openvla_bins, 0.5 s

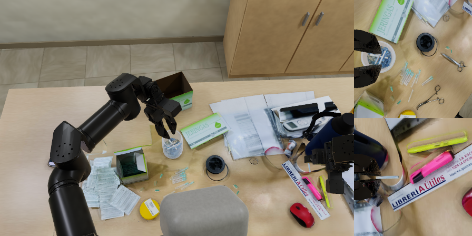R 538 174 1190, 2 23 97, -100 -4 3, 5. L -26 65 1146, 32 69 65, -66 66 -37, 21. Camera 1196, -1 -49 -87

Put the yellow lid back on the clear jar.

85 112 112 127 128 128 0 114 157 113 131 123 126 254
